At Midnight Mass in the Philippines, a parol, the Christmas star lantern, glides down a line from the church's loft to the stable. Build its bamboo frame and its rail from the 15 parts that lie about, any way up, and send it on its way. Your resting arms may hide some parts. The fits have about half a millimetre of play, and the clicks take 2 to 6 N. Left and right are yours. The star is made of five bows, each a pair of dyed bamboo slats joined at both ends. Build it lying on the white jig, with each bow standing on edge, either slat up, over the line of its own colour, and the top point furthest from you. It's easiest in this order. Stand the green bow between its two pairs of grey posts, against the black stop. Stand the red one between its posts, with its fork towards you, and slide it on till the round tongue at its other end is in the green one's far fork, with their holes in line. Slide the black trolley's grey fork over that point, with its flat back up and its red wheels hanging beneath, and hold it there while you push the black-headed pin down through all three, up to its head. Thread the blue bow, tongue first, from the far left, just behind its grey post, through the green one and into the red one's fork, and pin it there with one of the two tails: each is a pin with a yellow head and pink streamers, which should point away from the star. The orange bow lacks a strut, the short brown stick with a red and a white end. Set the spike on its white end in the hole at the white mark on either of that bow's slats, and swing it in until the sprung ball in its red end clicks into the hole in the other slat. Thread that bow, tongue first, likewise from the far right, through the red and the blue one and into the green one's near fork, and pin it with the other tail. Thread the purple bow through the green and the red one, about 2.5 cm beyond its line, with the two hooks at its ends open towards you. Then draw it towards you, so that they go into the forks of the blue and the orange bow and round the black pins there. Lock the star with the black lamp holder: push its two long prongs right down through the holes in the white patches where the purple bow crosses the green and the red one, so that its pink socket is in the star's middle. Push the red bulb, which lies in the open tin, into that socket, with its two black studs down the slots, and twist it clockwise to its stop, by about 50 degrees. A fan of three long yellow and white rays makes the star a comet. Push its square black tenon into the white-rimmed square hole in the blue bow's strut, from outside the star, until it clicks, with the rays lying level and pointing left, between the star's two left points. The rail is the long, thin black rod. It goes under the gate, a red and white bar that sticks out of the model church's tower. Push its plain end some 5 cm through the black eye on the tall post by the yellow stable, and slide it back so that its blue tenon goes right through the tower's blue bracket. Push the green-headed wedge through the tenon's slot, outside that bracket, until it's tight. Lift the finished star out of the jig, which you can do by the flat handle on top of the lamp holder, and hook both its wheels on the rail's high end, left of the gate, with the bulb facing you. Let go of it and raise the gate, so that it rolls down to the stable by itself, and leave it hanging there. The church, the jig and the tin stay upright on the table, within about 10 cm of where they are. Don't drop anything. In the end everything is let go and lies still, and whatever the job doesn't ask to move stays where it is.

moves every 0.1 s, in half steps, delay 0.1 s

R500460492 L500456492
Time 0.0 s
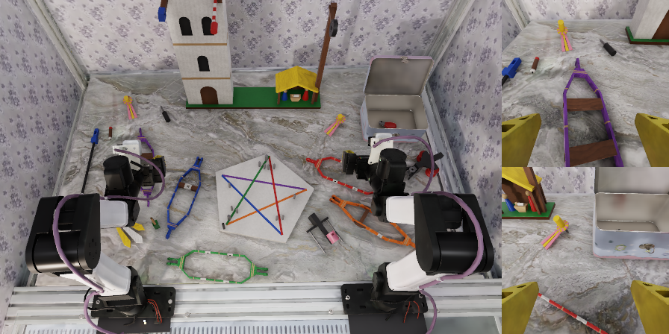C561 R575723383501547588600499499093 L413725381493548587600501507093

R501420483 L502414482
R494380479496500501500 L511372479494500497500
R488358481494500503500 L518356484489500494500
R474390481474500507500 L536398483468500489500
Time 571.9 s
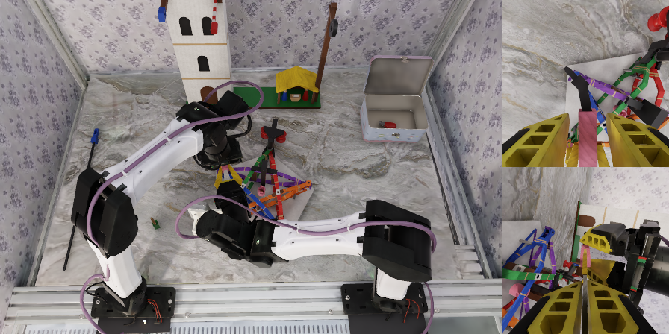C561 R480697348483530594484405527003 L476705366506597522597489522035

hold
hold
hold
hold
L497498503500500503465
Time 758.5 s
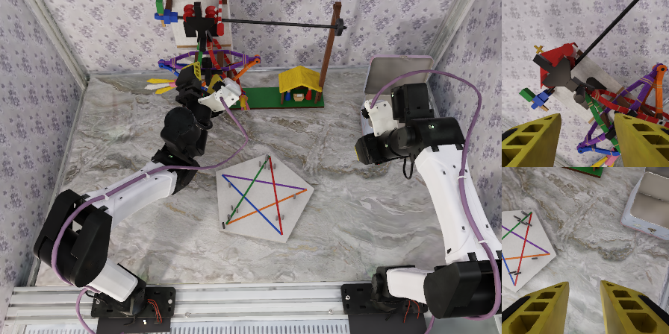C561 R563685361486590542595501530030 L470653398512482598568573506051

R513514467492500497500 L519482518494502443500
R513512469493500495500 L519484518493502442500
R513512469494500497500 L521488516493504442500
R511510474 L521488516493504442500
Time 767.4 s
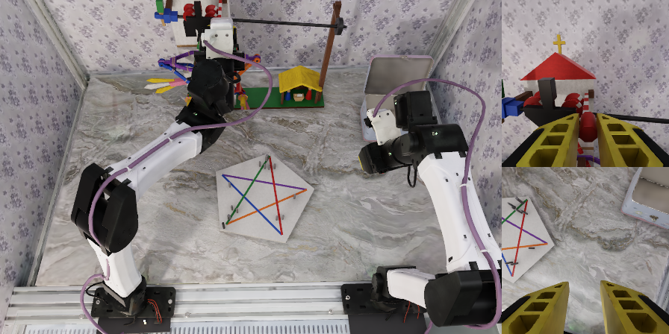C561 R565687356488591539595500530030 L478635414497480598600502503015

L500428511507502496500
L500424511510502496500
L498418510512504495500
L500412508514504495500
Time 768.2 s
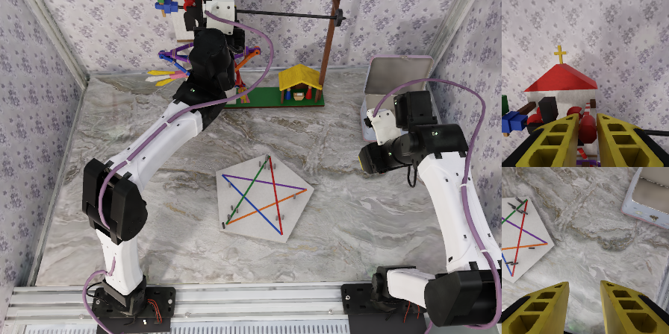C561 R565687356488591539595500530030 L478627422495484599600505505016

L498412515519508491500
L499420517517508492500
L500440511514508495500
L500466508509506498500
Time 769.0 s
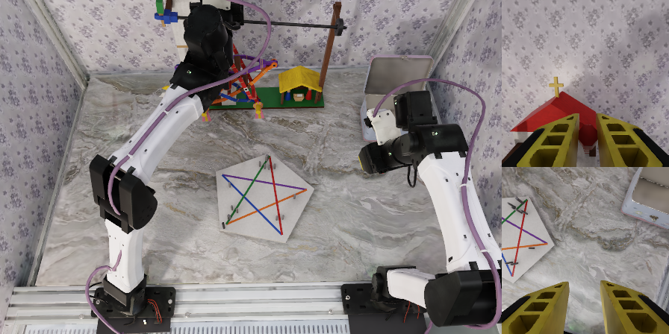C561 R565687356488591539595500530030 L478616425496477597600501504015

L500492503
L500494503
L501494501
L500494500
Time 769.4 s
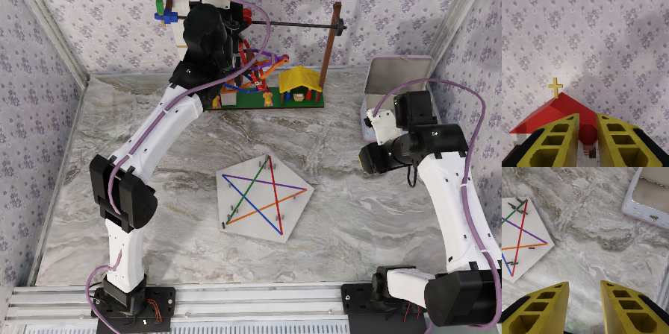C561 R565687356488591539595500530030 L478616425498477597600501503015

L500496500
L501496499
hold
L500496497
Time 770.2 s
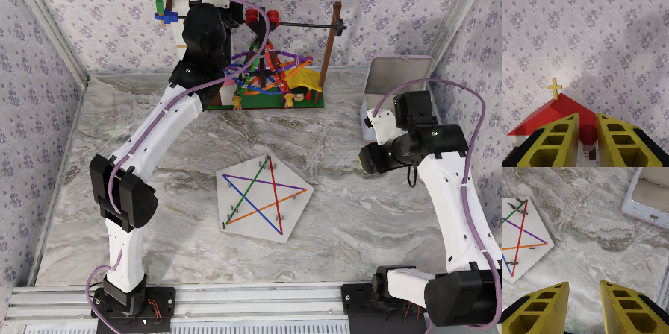C561 R565687356488591539595500530030 L478615425498477597600501502015

hold
hold
hold
hold
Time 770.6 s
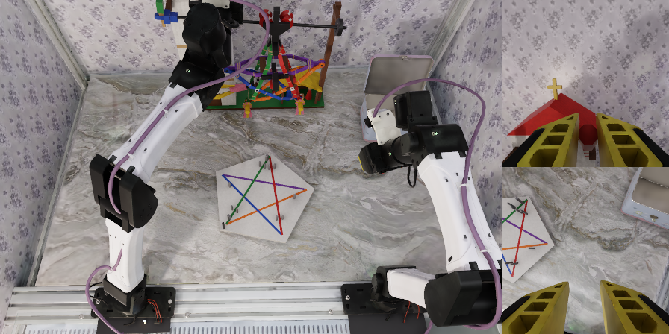C561 R565687356488591539595500530030 L478615425498477597600501502015

hold
hold
hold
hold
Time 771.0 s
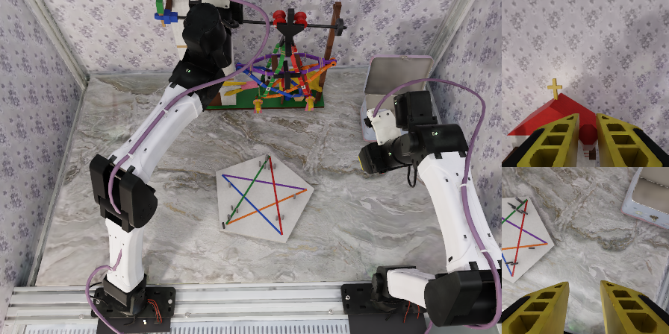C561 R565687356488591539595500530030 L478615425498477597600501502015

hold
hold
hold
hold
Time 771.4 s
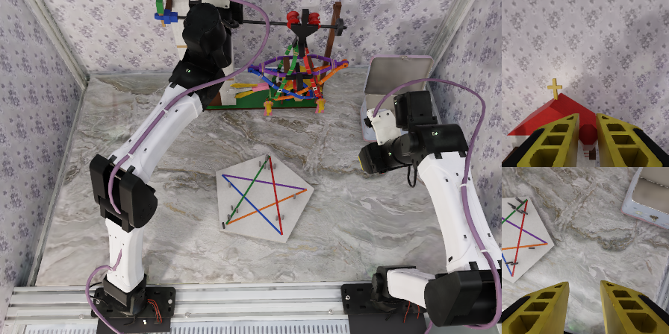C561 R565687356488591539595500530030 L478615425498477597600501502015

hold
hold
hold
hold
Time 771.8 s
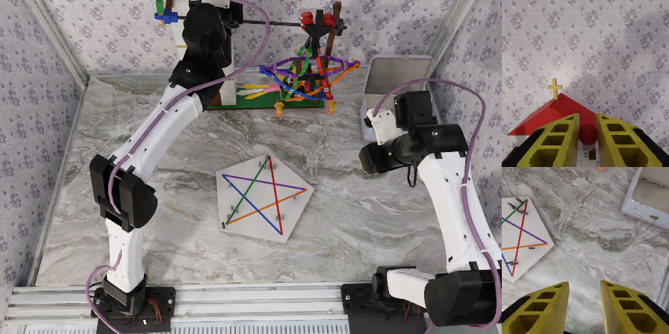C561 R565687356488591539595500530030 L478615425498477597600501502015

hold
hold
hold
hold
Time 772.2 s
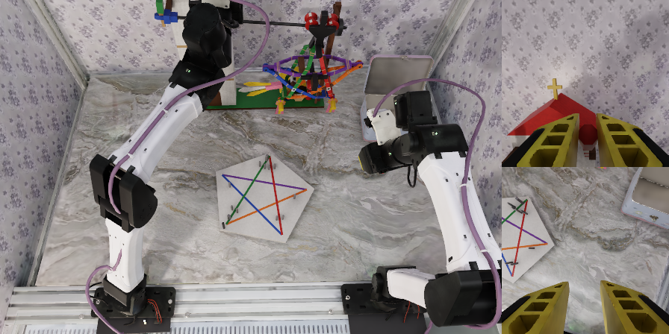C561 R565687356488591539595500530030 L478615425498477597600501502015

hold
hold
hold
hold
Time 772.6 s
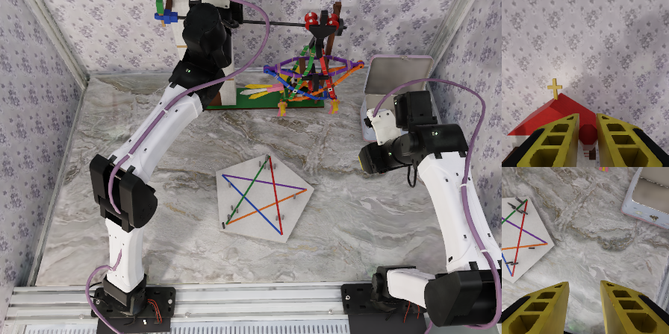C561 R565687356488591539595500530030 L478615425498477597600501502015

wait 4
L497498500500500500526
L497498500500500500526
L500502500500500500516
hold
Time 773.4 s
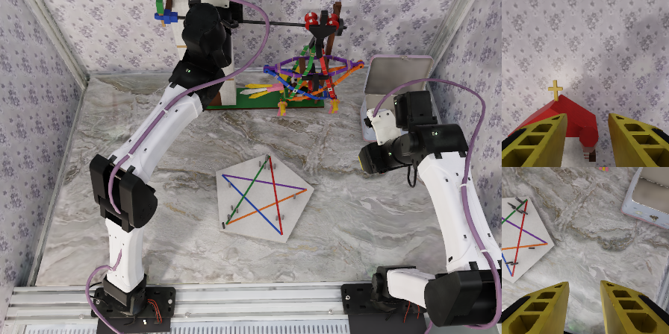C561 R565687356488591539595500530030 L478615425498476597600500502039

L501506501
L501506501
L501506501
L501506501
L501512480
L502518460
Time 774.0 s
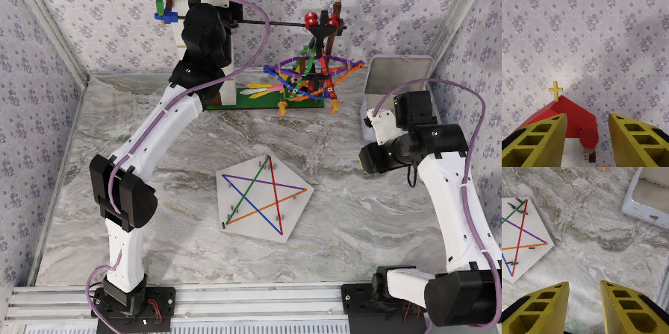C561 R565687356488591539595500530030 L478615425498476597600500502039

L499522433
L498506409501500499500
L499494395504500496500
L494482419507498496500
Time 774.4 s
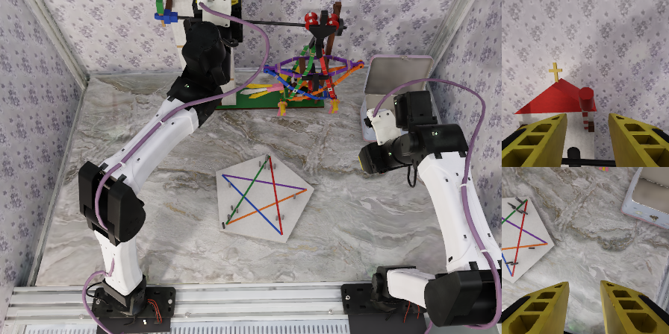C561 R565687356488591539595500530030 L479622415501481598600503499039

L486496429500504497500
L483518431492510500500
L486536429484514504500
L493540422477524505500
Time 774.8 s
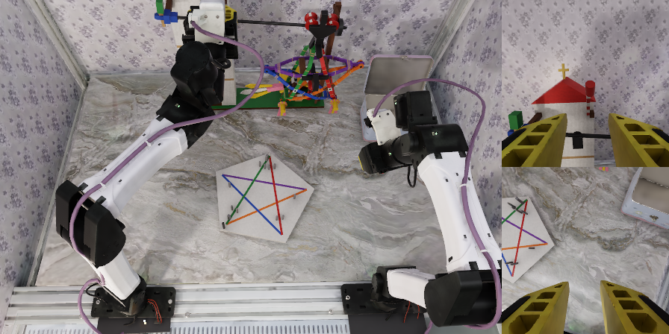C561 R565687356488591539595500530030 L475621404503481598600502497039

L501552421471534507500
L505572422463542510500
L506586424457546512500
L507590431457544512500
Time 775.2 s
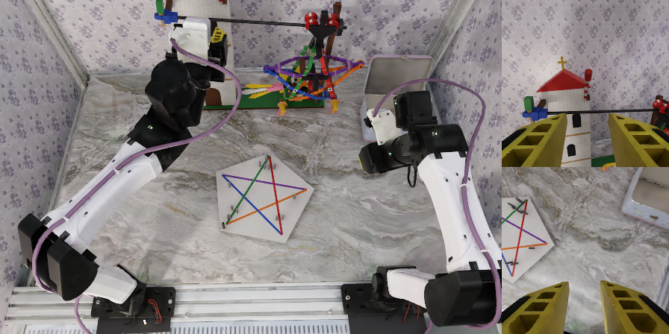C561 R565687356488591539595500530030 L473623390520490597598503480039

L505592441458538514500
L505588449461532511500
L507574466468524510500
L505568471473520509500
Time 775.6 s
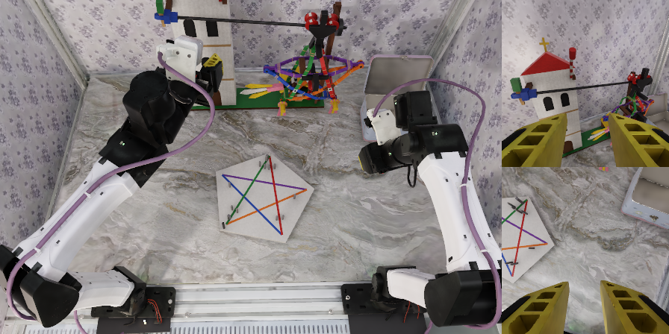C561 R565687356488591539595500530030 L473630382536504593593504464039

L503560473474516507500
L500556473476514506500
L497548476480512505500
L495544477481512503500
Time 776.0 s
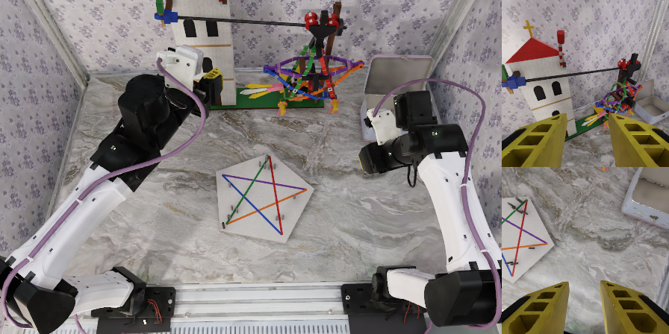C561 R565687356488591539595500530030 L473634378543511590590503457039

L495544480483510505500
L495542480483510505500
L497542479483510505500
L496538484484506504500
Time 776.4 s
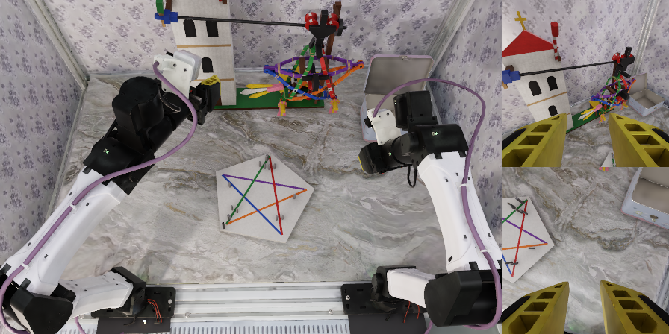C561 R565687356488591539595500530030 L472636376547515587588502452039

L498534489487504504500
L497532494489502502500
L496530496490500501500
L496528496490500501500
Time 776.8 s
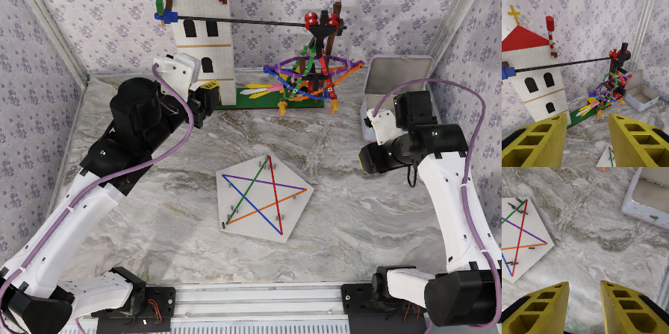C561 R565687356488591539595500530030 L473637375548517586587502451039

L494528497491500502500
L496520498493500501500
L496512498
L499506499
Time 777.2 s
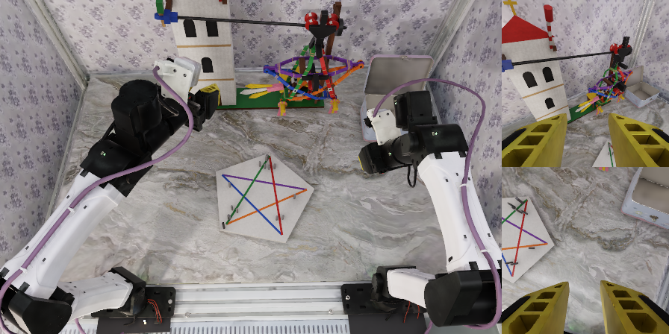C561 R565687356488591539595500530030 L472640374548520585587501451039

hold
hold
hold
hold
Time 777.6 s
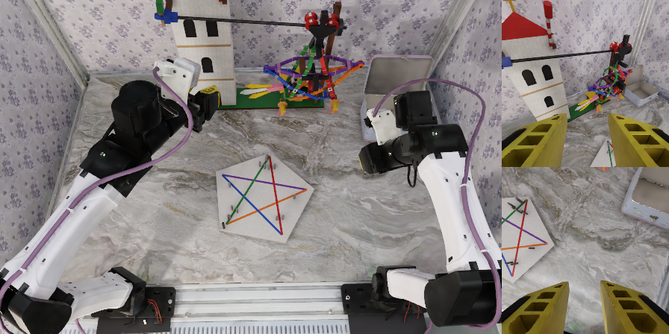C561 R565687356488591539595500530030 L472640374548521585587501451040

hold
hold
hold
hold
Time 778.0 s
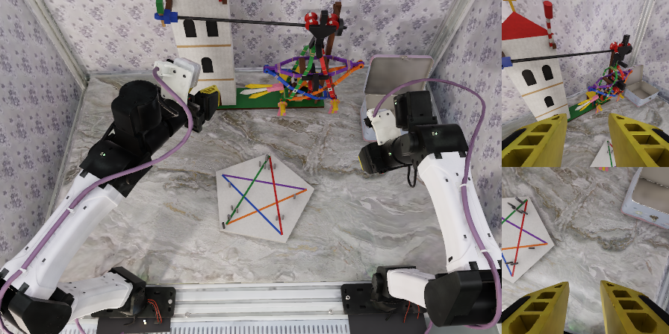C561 R565687356488591539595500530030 L472640374548521585587501451040

hold
hold
hold
hold
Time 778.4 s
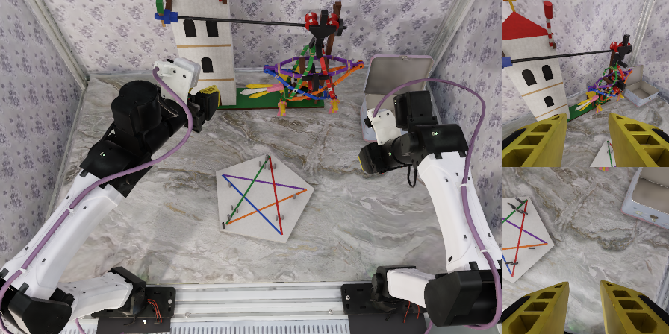C561 R565687356488591539595500530030 L472640374548521585587501451040

hold
hold
hold
hold
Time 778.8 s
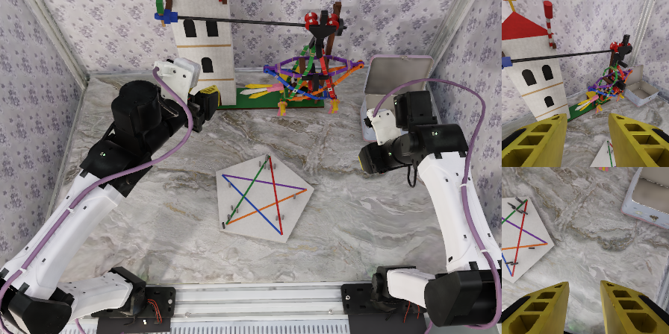C561 R565687356488591539595500530030 L472640374548521585587501451040

done
